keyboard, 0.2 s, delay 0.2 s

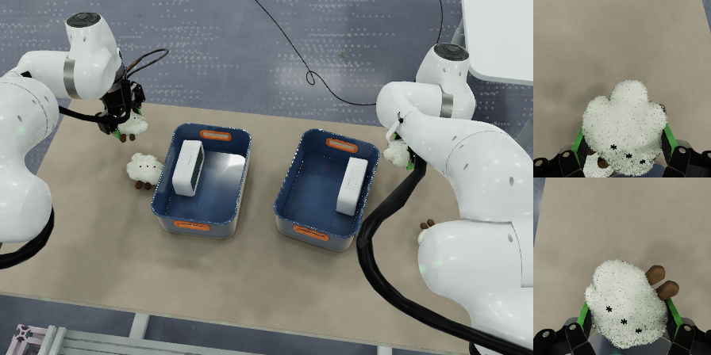R 346 997 736, -1 100 0, 28 0 -96, 79. L -364 994 828, 0 100 0, 55 0 83, 78. Camera 1064, 0 83 56, 100 0 0

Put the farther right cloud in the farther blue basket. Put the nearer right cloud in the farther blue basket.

R> a40 r12 s6 e4 x41 L> d48 r14 s21 x41
